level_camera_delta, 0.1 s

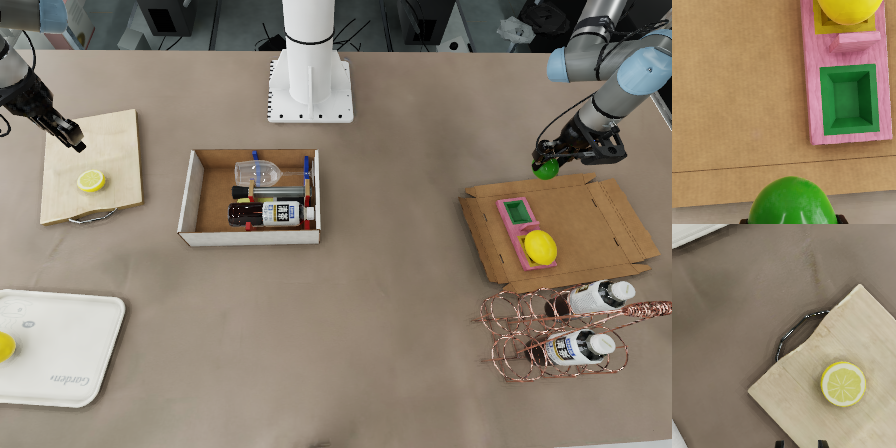R -528 596 462, 0 100 0, -89 0 45, 26. L 593 699 521, 0 100 0, -99 0 -11, 59. Camera 799, 5 90 43, 100 -5 0

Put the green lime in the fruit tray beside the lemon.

R500500500500500500499 L455499423500495500460
